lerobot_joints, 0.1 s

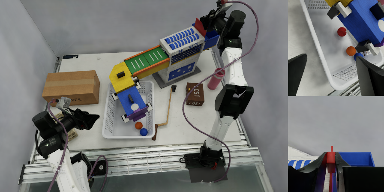R joints -12 118 120 0 -34 -3, 608 -338 395, 93 37 4, 37 -93 7, 14. L joints 28 34 36 -36 63 1, 203 242 213, 75 -61 -26, -45 -76 48, 83. Camera -141 10 932, 51 -3 -86, -7 -100 -1
{"right_j1.pos": -11.9, "right_j2.pos": 117.7, "right_j3.pos": 120.1, "right_j4.pos": 0.3, "right_j5.pos": -34.2, "right_j6.pos": -2.6, "right_grip.pos": 17, "left_j1.pos": 27.9, "left_j2.pos": 33.9, "left_j3.pos": 35.8, "left_j4.pos": -36.2, "left_j5.pos": 63.0, "left_j6.pos": 1.5, "left_grip.pos": 99}

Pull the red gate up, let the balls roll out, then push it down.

{"right_j1.pos": -12.1, "right_j2.pos": 117.7, "right_j3.pos": 113.9, "right_j4.pos": -1.2, "right_j5.pos": -33.3, "right_j6.pos": -3.6, "right_grip.pos": 9, "left_j1.pos": 27.9, "left_j2.pos": 33.9, "left_j3.pos": 35.8, "left_j4.pos": -36.2, "left_j5.pos": 63.0, "left_j6.pos": 1.5, "left_grip.pos": 100}
